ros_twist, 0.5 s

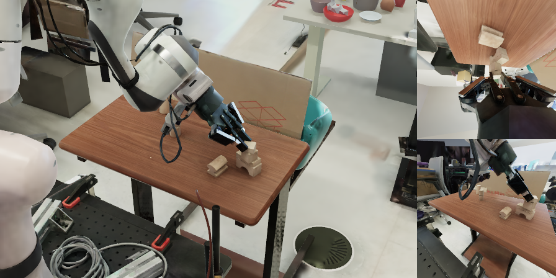R 569 -169 90, 17 -69 -70, 97 24 0, 28. Camera -361 -661 876, 68 43 -59, 54 -84 0

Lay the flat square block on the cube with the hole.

twist: {linear: {x: -0.002, y: 0.000, z: -0.002}, angular: {x: 0.00, y: 0.00, z: 0.01}}
gripper: {position: 0.057}
